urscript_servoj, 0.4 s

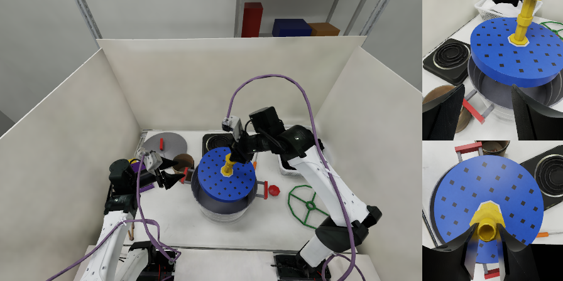R joints 37 98 121 -66 -21 -21, 299 -21 358, 32 70 -64, 92 -39 3, 23. L joints 6 52 42 2 64 9, 270 186 305, 53 -85 -5, -85 -53 -4, 59. Camera -75 35 873, 65 4 -76, 3 -100 -2
servoj([0.6440, 1.7126, 2.1120, -1.1578, -0.3710, -0.3741]) # right
rq_move(188) # right
servoj([0.1056, 0.9026, 0.7350, 0.0356, 1.1242, 0.1610]) # left
rq_move(80) # left

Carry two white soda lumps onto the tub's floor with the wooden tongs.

servoj([0.5586, 1.6720, 2.1744, -1.2313, -0.2361, -0.2050]) # right
rq_move(255) # right
servoj([0.2524, 0.7813, 0.6070, -0.1979, 1.0429, 0.2250]) # left
rq_move(77) # left
